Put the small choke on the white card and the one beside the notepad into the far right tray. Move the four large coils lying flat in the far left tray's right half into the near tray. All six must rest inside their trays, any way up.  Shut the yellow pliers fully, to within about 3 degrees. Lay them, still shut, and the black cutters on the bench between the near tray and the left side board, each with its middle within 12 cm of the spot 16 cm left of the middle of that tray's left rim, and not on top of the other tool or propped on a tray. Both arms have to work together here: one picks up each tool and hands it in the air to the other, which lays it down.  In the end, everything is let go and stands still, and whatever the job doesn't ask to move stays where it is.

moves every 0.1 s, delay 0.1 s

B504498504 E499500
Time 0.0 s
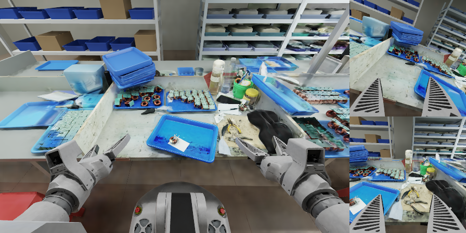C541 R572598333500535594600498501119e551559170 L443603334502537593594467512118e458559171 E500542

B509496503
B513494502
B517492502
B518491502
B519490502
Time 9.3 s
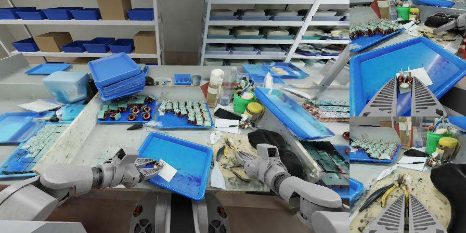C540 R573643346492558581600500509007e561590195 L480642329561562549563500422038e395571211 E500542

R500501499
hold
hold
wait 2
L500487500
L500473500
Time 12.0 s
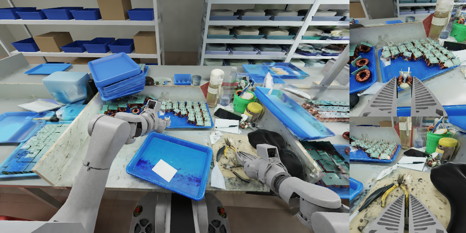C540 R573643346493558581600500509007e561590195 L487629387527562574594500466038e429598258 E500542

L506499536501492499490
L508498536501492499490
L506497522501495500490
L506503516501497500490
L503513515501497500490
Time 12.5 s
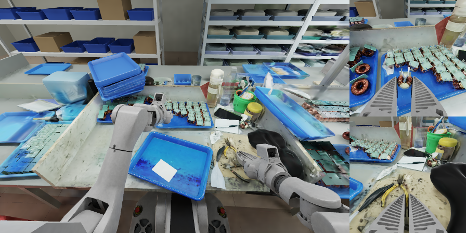C540 R573643346493558581600500509007e561590195 L489631401518562576597499477038e441598267 E500542

L503514514501497500490
L502512508
L502510504
L501509502
L501508501
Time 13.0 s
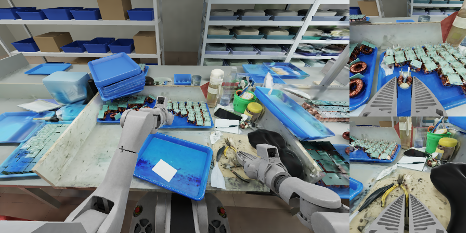C540 R573643346493558581600500509007e561590195 L490637405516562577598499480038e443598268 E500542

L501507501
L501506501e494499501
L500506501e494499501
L499505501
L501504501
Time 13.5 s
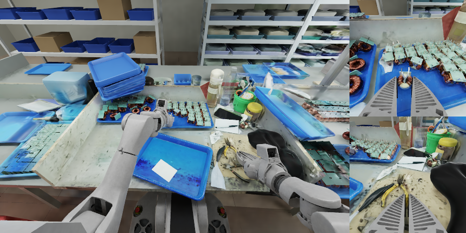C540 R573643346493558581600500509007e561590195 L490641405516562577598499480038e442598267 E500542

L501504501
L501502501500500500517
L502500501500500500517
L502499501500500500516
L501499500500500500505
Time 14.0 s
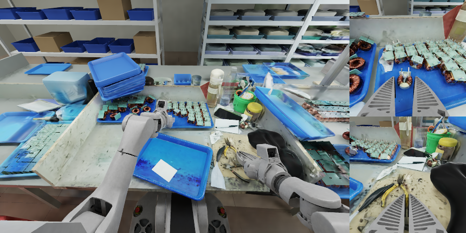C540 R573643346493558581600500509007e561590195 L490642405516562577598499481050e441598267 E500542

L501500501
hold
hold
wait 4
R504495493
R507491486
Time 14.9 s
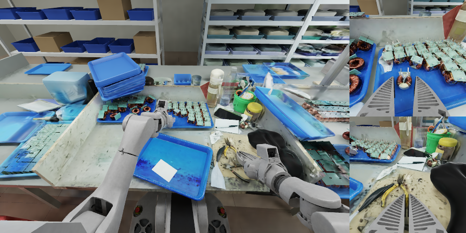C540 R574643345493559581600500509007e561589194 L490642405516562577598499481053e442598267 E500542

R506495485
R503499488
R501501494
R499503499
R498500501501500501519
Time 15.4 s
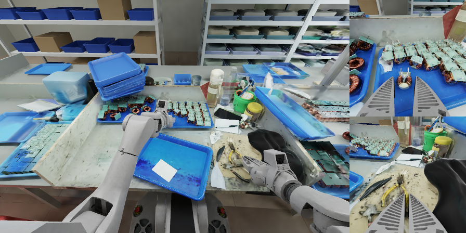C540 R577642339493559580600499509007e561586189 L490642405516562577598499481053e442598267 E500542

R498500501500500501519
R498500501500500501515
R498498501
R497498502
R497497502
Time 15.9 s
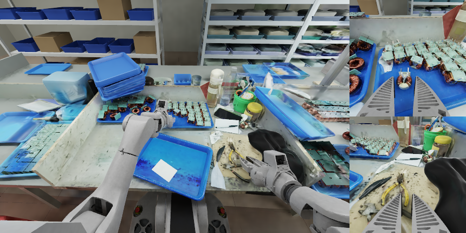C540 R577643339493559580600499509024e561586189 L490642405516562577598499481053e442598267 E500542

R498497502
R497488502
R496478501499501501500
R493481500497503500540
R492489500496505500540
R491493500496504500535
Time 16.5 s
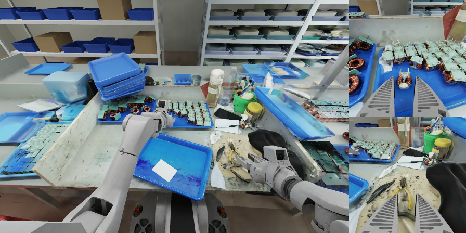C540 R574638338494561579600501507052e560587191 L490642405516562577598499481053e442598267 E500542

R497495502498503499517
R498496502499502499508
R497497500498503499500
R497497500498503499500
R498496501499503499500
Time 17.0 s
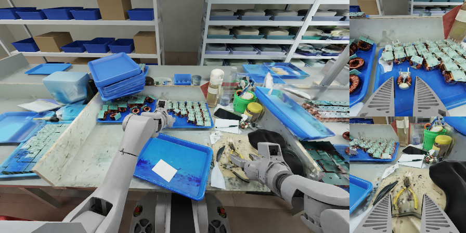C540 R570636338498565576600501502078e557589195 L490642405516562577598499481053e442598267 E500542

R498496501498503499500
R497496501498502500500
R499496502
R501498501
R502499501
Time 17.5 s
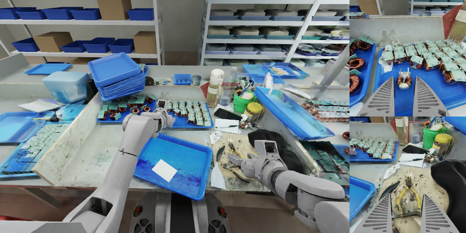C540 R568635338500567574600501499078e554591198 L490642405516562577598499481053e442598267 E500542

R503499501
R503499501
R503499501
R502499501
hold
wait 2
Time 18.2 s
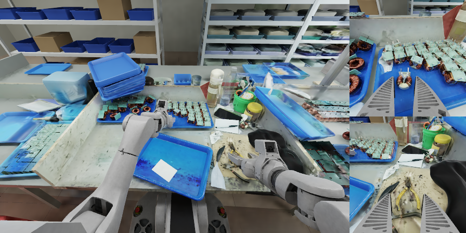C540 R569635338500567574600501499078e554591198 L490642405516562577598499481053e442598267 E500542

hold
R501506504
R502510507
R502511508500500499500
R501506505
R500505503
R501506502
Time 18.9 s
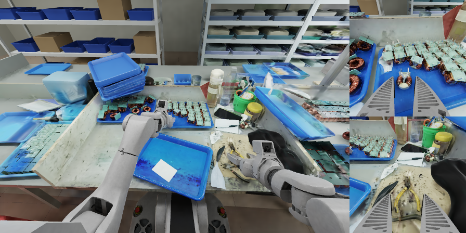C540 R569639340501567574600500498078e554592199 L490642405516562577598499481053e442598267 E500542

R501507501
R501508501
R500509500
R500509499
R500507499
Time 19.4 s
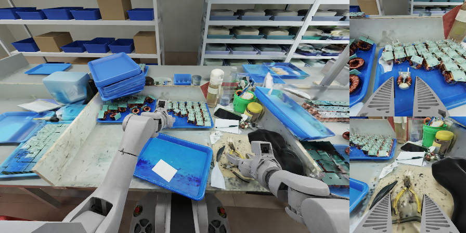C540 R570641342501567575600500498078e554592199 L490642405516562577598499481053e442598267 E500542

R500505498499500500460
R500503498499500500460
R500503498499500500460
R500503498499500500460
R500503498499500500460
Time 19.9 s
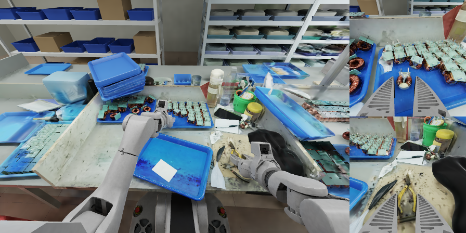C540 R570642342501567574600500498046e554592199 L490642405516562577598499481053e442598267 E500542

R500503499500500500460
R500502499
R500502498
R500502498
R500502498
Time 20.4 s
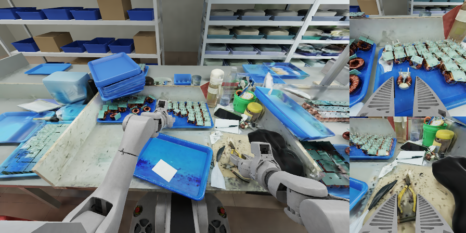C540 R570642342501567575600500498046e554591199 L490642405516562577598500481053e442598267 E500542

R500502499
R500502499
R500502499
R500502499
R500502499499500500517
R500502499499500500517
R500502499499500500516
R500499502
R500498502
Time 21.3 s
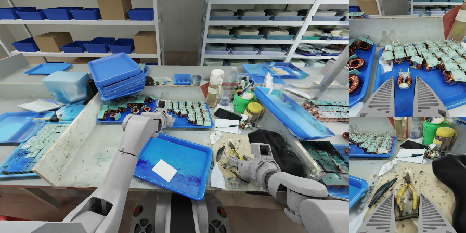C540 R570643341501568574600500498061e554591199 L490642405516562577598500481053e442598267 E500542

R500498502
R500498501
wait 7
R500501502500502500500
R500502503500503500500
R500503502
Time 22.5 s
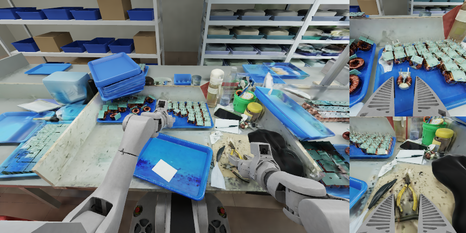C540 R570643341502567574600500497061e554592199 L490642405516562577598500481053e442598267 E500542

R501505501
R500505501
R500505500
R500505500
R500506499
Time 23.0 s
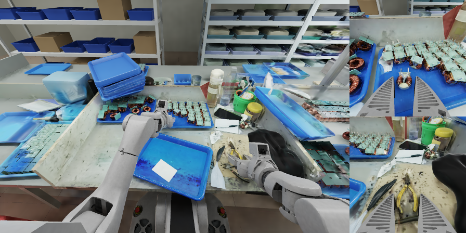C540 R570644342503567574600500496061e553592199 L490642405516562577598500481053e442598267 E500542

R500500500
R500500500500500500500
hold
hold
R500503499500500500460
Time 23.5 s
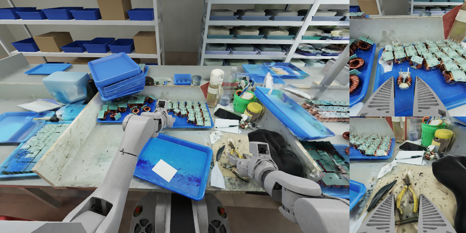C540 R570643343503566575600500496061e553592199 L490642405516562577598500481053e442598267 E500542

R500503499500500500460
R500502499499500500460
R500502499499500500460
R500502499499500500460
R500502499
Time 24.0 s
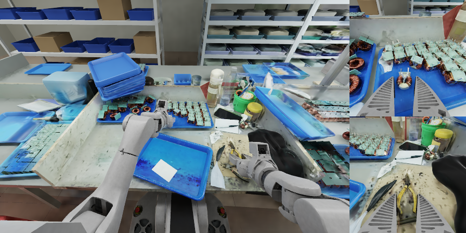C540 R570643343503566575600500496050e553592200 L490642405516562577598500481053e442598267 E500542

R500502499
R500502499
R500502499
R500502499
R500502499
R500502499
R500502499
R500488499 L500487498
R499474499 L499474497
R494465502501495500490 L499470494500502500500
R489464502502491500490 L500471491500504500500
R481473500501485500490 L500477482499509500500
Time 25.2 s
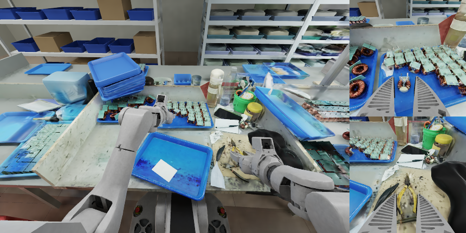C540 R568635342500567574600500500050e556593203 L490632404517561577598500479053e440597268 E500542

R477481500501482500490 L500483476499513500500
R476488499501481500490 L497490472500515501500
R476492499501480500490 L497496469500516502500
R476494499501480499490 L495500467499517502500
R476496498501481499490 L495500467499517502500
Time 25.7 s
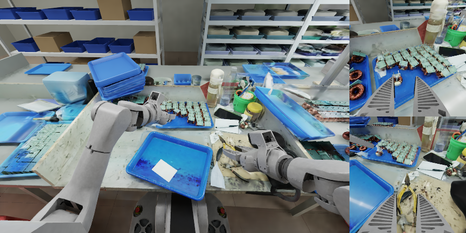C540 R556628340476567571595501532050e574594206 L492624391536561570589499455053e424594266 E500542

R476495498501481500490 L496498469499516502500
R477495498500480500490e545489516 L498497469499517502500e450470493
R477494499501480500490e545488520 L497496470500517502500e451465492
R478494500501480499490 L493496471501517502500
R477494498501481499490 L497497469500517502500
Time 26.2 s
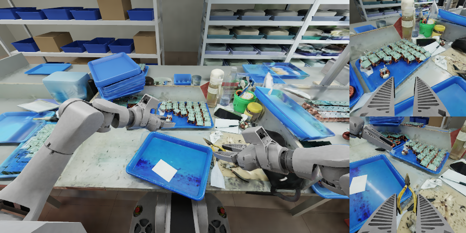C540 R544626338453567558579501562050e594589212 L493621375555562556571500430053e401581263 E500542

R477493499501481500490 L498498468499517502500
R475494498501480500490 L498497468499517501500
R477493500501480500490 L497497469500517501500
R476492499501480500490 L498497469500517501500
R478492501502481500490 L498497469499517501500
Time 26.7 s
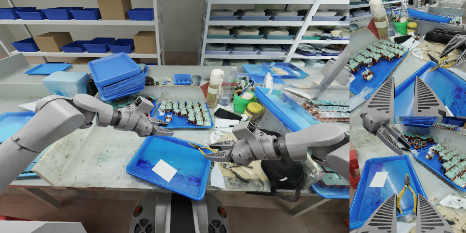C540 R531625335436567538553502585050e608584226 L493618359569563536546500411053e388566260 E500542

R478491501502481500490 L498496470499517502500
R478491501502481500490 L498496470500517502500
R480490503502482500490 L497495475501515501500
R484490505502485500490 L498497478500513501500
R488489507502489500490 L499498482500510501500
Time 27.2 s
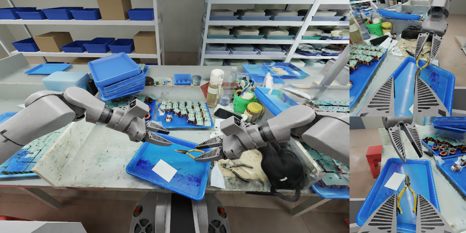C540 R520624332427567515522502597050e614580243 L493616344576564514518500402053e383556261 E500542

R494492507502494500490 L498498492500506501500
R495493505502495500490e506491514 L498499493500505501500
R494496501501494500490e507490514 L499498492500505500500
R495494504502494501490 L499498491500505500500e496487503
R495494503501495501490 L499499492500504501500e496486504
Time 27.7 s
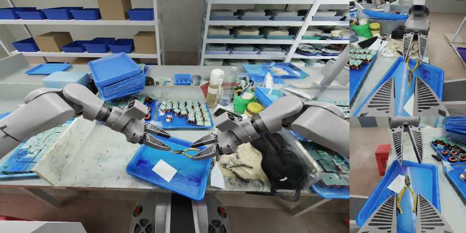C540 R516623332426567507510501599050e616577252 L493615338577564505507499400053e382553262 E500542

R495495502501496500490 L498498496501503501500
R495495503501496500490e504492511 L500498495500504500500
R495496502501496501490e505490511 L500499493500504500500
R497495505502497501490 L499498496501503500500
R497496503501497500490 L499499495e498490503
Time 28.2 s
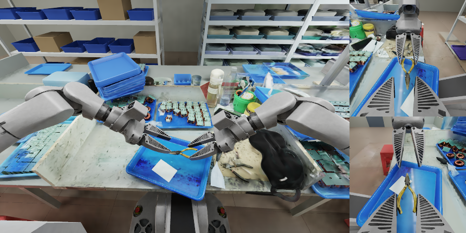C540 R513622332425566501503501600050e616575257 L493614335577564500500500400053e381550263 E500542

R497496501 L499500497e498491503
R499496503e503496503
R500498501e503496501
R500497502
R499497501
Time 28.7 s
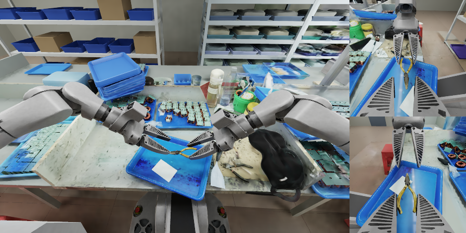C540 R513622332426567500501501600050e617574259 L493615334576565500500500400053e381547263 E500542

R499497501
R499498501
hold
hold
hold
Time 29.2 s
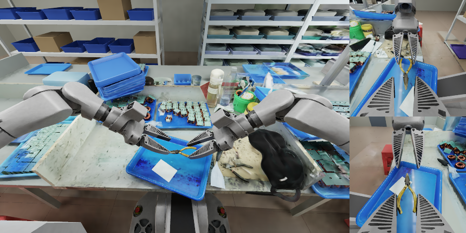C540 R513621333425567500501500600050e617574259 L493614334576564500499500400053e381548264 E500542

hold
L506507500
L511513499
L512513500
L507507501
L505506502499499501500
L505508502
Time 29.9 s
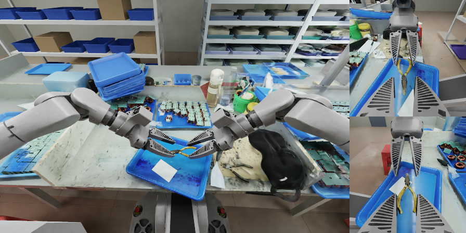C540 R513621333425566500501500600050e617574259 L498619333577564499499500400053e382551265 E500542

L506507502
L504506502e501499505
L503505502e500497505
L502503503
L503503502
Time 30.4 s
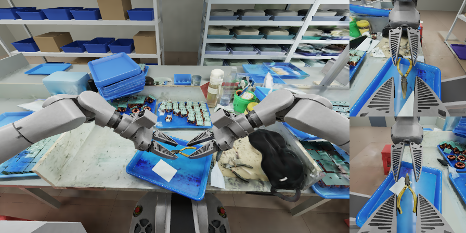C540 R513621333425566500501500600050e617574259 L500622333576565499500499400053e383552267 E500542

L504503501
L502503502
L500503502500500500460
L499503502500500500460
L499502502500500500467
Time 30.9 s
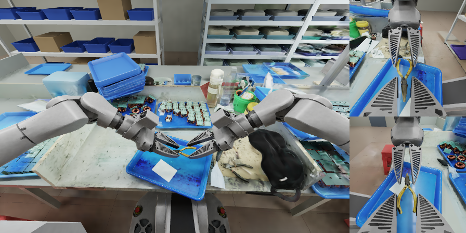C540 R513621332425566500500500600050e617574259 L502623333577564499499499400024e384553268 E500542

L499501500500500500485
L499501500500500501486
L499501500500500501486
hold
hold
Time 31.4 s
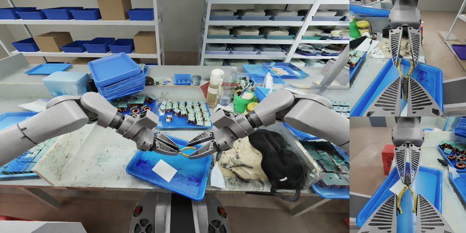C540 R513621332425566500500500600050e617574259 L502623333576564499499500400015e384553268 E500542

hold
hold
R500500500500500500523
R500500500500500500523
R500500500500500500521
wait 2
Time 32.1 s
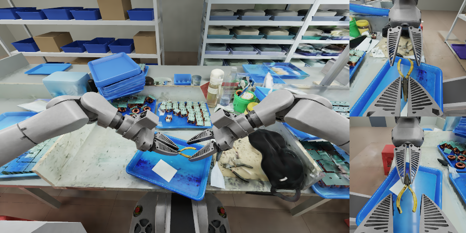C540 R513621332425566500500500600071e617574259 L501623333576565499499499400015e384552268 E500542

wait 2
R510498500 L486500501500499500490
R519495500 L472500501500498500490
R523498496499501500500 L465503501499494500490
R523501494499502500500 L464506501499490500490
R523505491498504500465e517481479 L464510502499486500490
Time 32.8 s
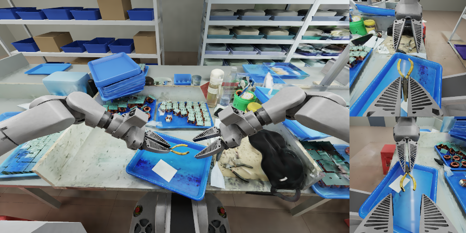C540 R520618334425566502502499600071e620570256 L491621336576564505506501400015e380547261 E500542

R523507489498505500465e516481475 L465513500498484500490e494495461
R523511487498506500484 L466516497497484501490e497512456
R520514483497507500500 L469519493495483499490
R518517480497508500500 L468517496496483499490
R517518479497508500500e495512460 L467515499497483499490
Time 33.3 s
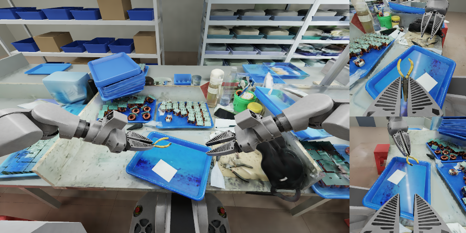C540 R532619333426566513514497599035e626563243 L473623341572564527534502406015e378544243 E500542

R516519476496508501500e489519459 L468513500498482499490
R516515480496509501500 L467510502498482500490
R517516481497509501500 L467510503498483500490
R518515483498509501500 L467508505499483499490e509516469
R518514483497509501500 L466507505499482499490e511516470
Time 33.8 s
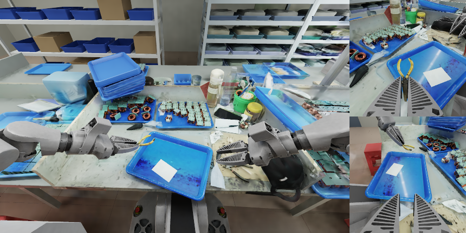C540 R542624327429566523529498596035e623567225 L456627345560565547561500421015e379550226 E500542

R518512485498509500500 L465506506500482500490
R519512486498509500500 L467506506500482500490
R518512486498509501500 L467506506499482499490
R519512487499509501500 L467505507499482499490
R519511487499509500500 L466505507500482499490
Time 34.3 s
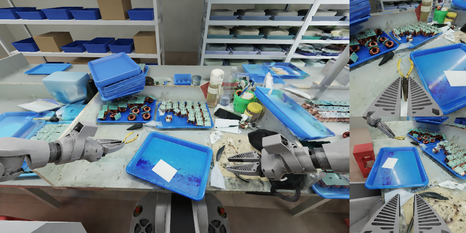C540 R552629322433567533544500590035e617568209 L438630349542565563583500444015e385557214 E500542

R519510487499509500500 L466503508500483499490
R519510487499509500500 L466503508500483499490
R519510488499509501500 L466504509501482500490
R519510489499509501500 L467505509501482500490
R511507492500505500500 L483503505500490499490
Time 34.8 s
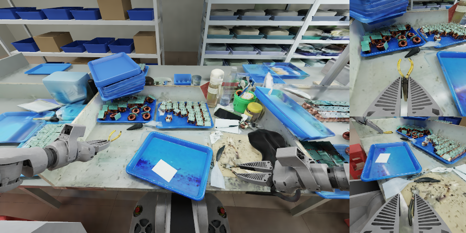C540 R562633317439567543558500582035e610567196 L419632353520565573596501473015e391565209 E500542

R510506492500505500500 L488508504500493499490
R512505493500506500500 L486514504500493499490
R512506493499505500500 L484514504500492499490
R506504495 L489506505501495500490
R502502497 L495506503
